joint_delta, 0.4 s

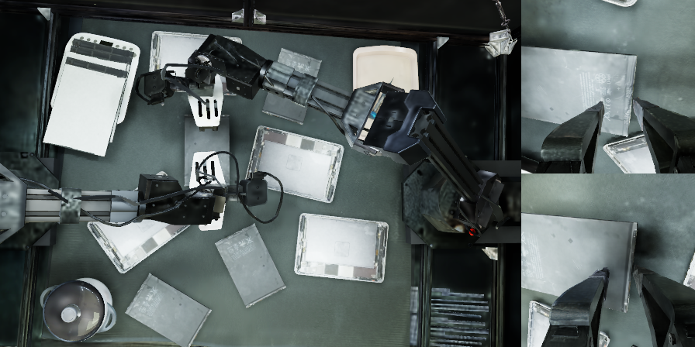R joints -26 49 -37 19 76 -34, 184 63 36, -27 15 -95, 96 9 -26, 22. L joints -1 24 10 15 59 -14, 44 59 36, 22 2 -97, -97 -6 -22, 27. Camera 6 -12 840, 7 -6 -100, 0 -100 6

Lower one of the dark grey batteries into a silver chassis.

R552444534506480611499 L467404594507480547499
